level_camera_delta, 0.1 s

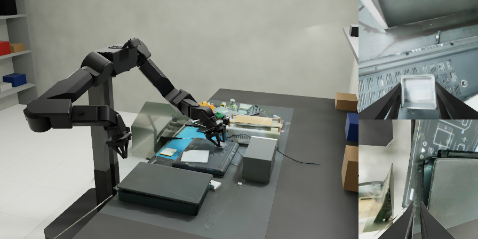R -241 709 1476, 27 96 -8, 92 -29 -26, 8. L 209 754 1717, 46 83 -33, -55 -3 -84, 47. Camera 826, 0 34 94, 100 0 0

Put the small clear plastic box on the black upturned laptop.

R500500500500500500501 L498519502501499501456
